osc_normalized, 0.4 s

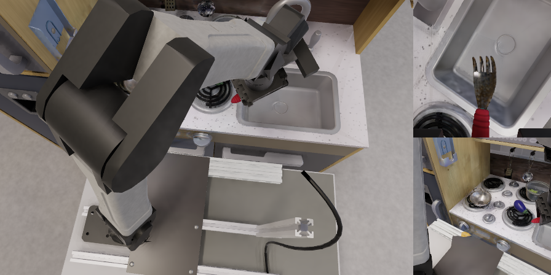R 312 -195 147, 33 -16 -93, -83 -51 -20, 18. Camera -4 -143 703, 35 3 -94, 10 -100 0

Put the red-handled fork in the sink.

[0.145, -0.255, -0.080, -0.022, 0.033, -0.152, 1.00]
